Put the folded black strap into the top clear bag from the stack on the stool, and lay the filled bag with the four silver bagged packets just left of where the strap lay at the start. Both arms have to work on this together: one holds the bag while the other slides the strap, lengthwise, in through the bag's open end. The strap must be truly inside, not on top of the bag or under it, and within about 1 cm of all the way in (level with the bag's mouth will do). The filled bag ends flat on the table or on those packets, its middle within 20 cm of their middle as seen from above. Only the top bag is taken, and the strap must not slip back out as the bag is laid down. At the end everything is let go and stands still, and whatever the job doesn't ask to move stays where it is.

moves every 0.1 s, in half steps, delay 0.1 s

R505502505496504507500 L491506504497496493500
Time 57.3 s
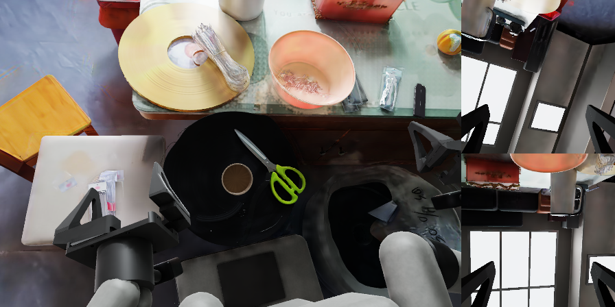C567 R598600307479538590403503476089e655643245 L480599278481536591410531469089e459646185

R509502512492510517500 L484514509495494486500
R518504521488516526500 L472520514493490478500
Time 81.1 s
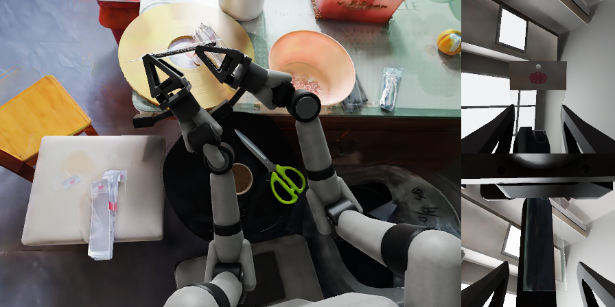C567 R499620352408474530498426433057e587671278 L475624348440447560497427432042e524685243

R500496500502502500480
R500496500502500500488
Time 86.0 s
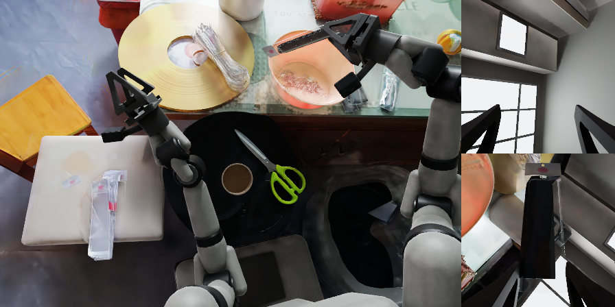C567 R569618368435539566439422486042e631654278 L459630342439447559497427432068e519688238

R551510510485522529490
R555504511485524529490
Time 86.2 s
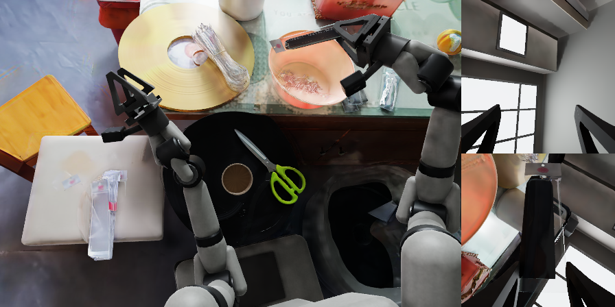C567 R574618369438536569446416495042e630659275 L459630342439447559497427432068e519688238

R551506510485524529490
R549508509485524529490
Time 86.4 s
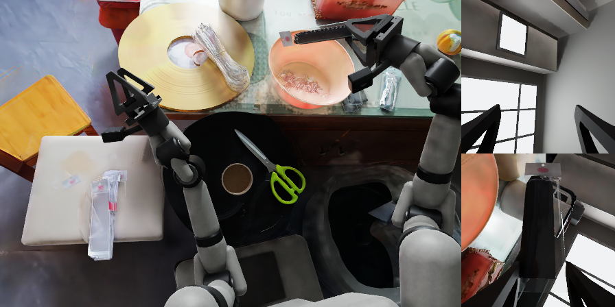C567 R580618370441533573455411504042e629662273 L459630342439447559497427432068e519688238

R547510509484524531490
R547508509484524531490
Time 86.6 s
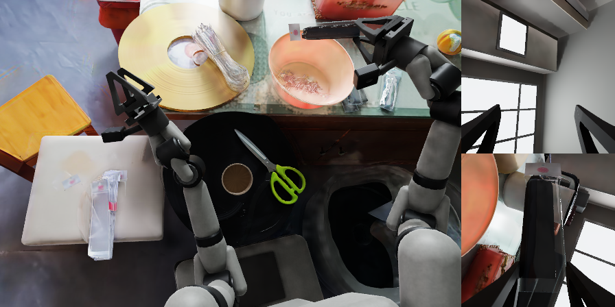C567 R585618371444531577465407512042e628665272 L459630342439447559497427432068e519688238

R547510509485524529490
R547508511485524529490
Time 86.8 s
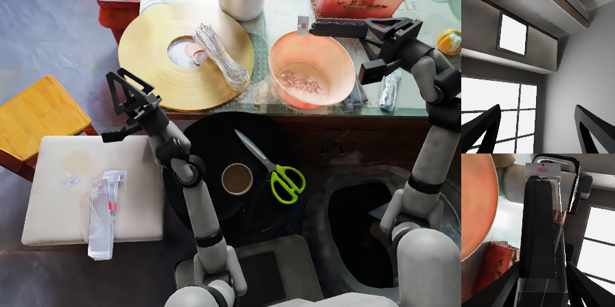C567 R590619372448530580477405520042e625668270 L459630342439447559497427432068e519688238

R545510510485524529490
R547514511483526527490
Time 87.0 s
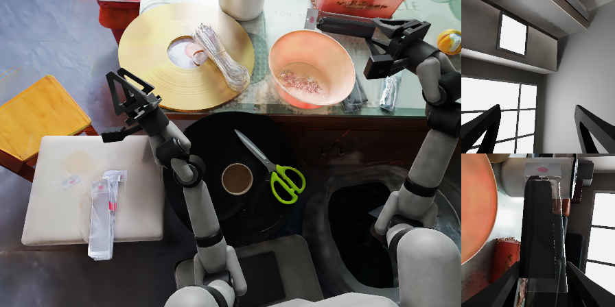C567 R594619374451529582489404526042e623671270 L459630342439447559497427432068e519688238

R545514510483526527490
R545514510483524527490
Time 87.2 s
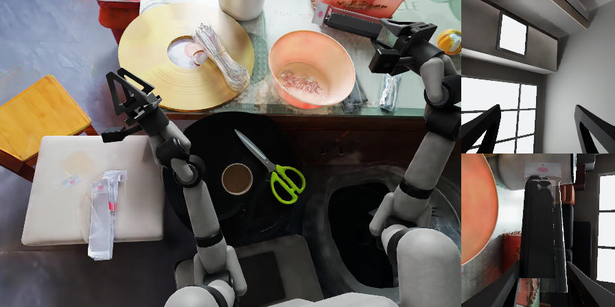C567 R599620375456529585500406533042e620672269 L459630342439447559497427432068e519688238

R545514510485524527490
R545514510485526527490
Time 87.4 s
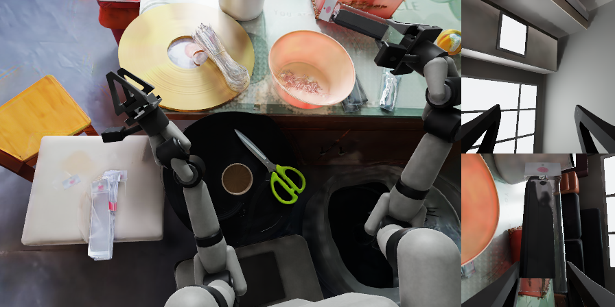C567 R603622376460530587512408538042e618673270 L459630342439447559497427432068e519688238

R541514510483526527490
R539516511483524527490
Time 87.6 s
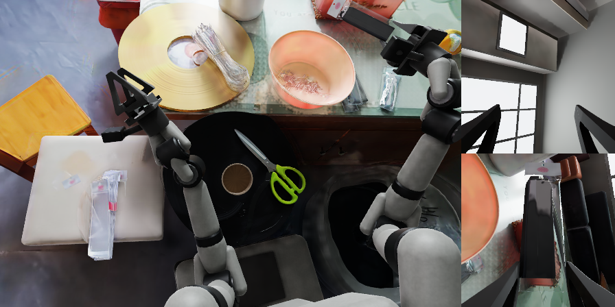C567 R608624377466532588525413541042e615674270 L459630342439447559497427432068e519688238

R535512510483524527490
R532516512483524527490
